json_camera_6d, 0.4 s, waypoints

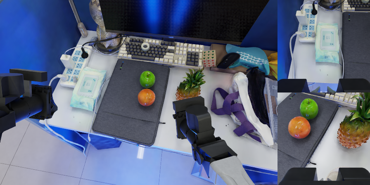R 156 125 680, -14 -28 95, 98 -19 9, 7. L -295 57 611, 12 -20 97, 99 12 -10, 14. Camera 763, -2 -48 -88
{"right": {"position": [0.156, 0.125, 0.680], "rotation": [-0.159, -0.939, -0.303, 0.977, -0.194, 0.086], "gripper": 0.007}, "left": {"position": [-0.295, 0.057, 0.611], "rotation": [0.092, -0.973, -0.212, 0.988, 0.115, -0.101], "gripper": 0.014}}

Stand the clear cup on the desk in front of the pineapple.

{"right": {"position": [0.157, 0.129, 0.710], "rotation": [-0.156, -0.925, -0.347, 0.977, -0.196, 0.082], "gripper": 0.000}, "left": {"position": [-0.295, 0.057, 0.611], "rotation": [0.092, -0.973, -0.213, 0.988, 0.115, -0.100], "gripper": 0.014}}
